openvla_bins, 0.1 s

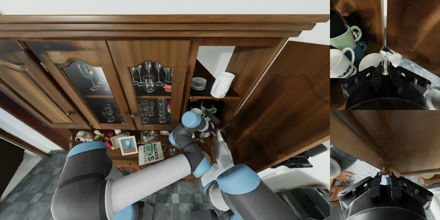R 452 222 395, -72 65 26, 19 -18 96, 20. L 306 127 610, 67 30 68, 41 61 -68, 9. Camera 960, 0 -75 -66

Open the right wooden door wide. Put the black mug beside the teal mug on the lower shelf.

128 128 128 128 128 128 1 140 125 134 128 126 126 0
